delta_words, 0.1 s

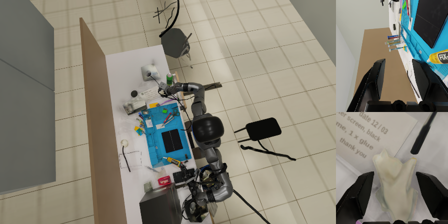R -36 1109 523, -48 84 26, 51 2 86, 60. L 85 974 -37, -47 20 86, 6 98 -20, 39. Camera 1121, 0 95 31, 100 0 0

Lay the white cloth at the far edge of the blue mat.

R right 4 down 3 tipaway 1 tipright 1 close 12 L right 0 tipaway 0 open 1
